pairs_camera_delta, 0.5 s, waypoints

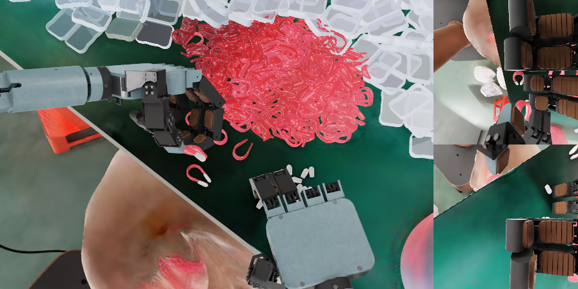R 79 125 743, -5 41 91, -18 89 -41, 86, tips -74 -61 116, -99 -161 117, -75 -173 114, -14 -82 62, 5 -92 53. L -36 6 729, 13 97 20, 55 -24 80, 16, tips -67 82 99, -72 115 108, -45 112 101, -12 82 61, 8 92 52. Camera 756, 1 -33 -94

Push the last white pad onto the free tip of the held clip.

R: position x=+5 y=+5 z=-3 rotation rx=+0.1 ry=-0.1 rz=-1.3 grip=+1 thumb thumb_x=+0 thumb_y=-1 thumb_z=-1 index index_x=+0 index_y=+0 index_z=+0 middle middle_x=+0 middle_y=+0 middle_z=+0 ring ring_x=+0 ring_y=+0 ring_z=+0 little little_x=+0 little_y=+0 little_z=+0 | L: position x=+0 y=+1 z=+0 rotation rx=+0.3 ry=+0.6 rz=+0.4 grip=-2 thumb thumb_x=-1 thumb_y=+0 thumb_z=+0 index index_x=+0 index_y=+1 index_z=+0 middle middle_x=+0 middle_y=-1 middle_z=-1 ring ring_x=+0 ring_y=+0 ring_z=+0 little little_x=+0 little_y=+0 little_z=+1
